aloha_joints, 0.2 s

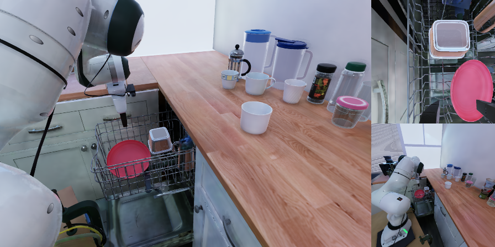R joints 33 46 27 -91 -33 130 140, 393 562 -92, 2 -4 -100, -33 -94 3, 64. Camera 114 -257 389, 52 67 -52, 79 -62 -1
[0.570, 0.808, 0.472, -1.594, -0.574, 2.264, 2.440, 0.82]

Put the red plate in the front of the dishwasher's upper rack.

[0.525, 0.736, 0.506, -1.679, -0.525, 2.227, 2.414, 0.83]
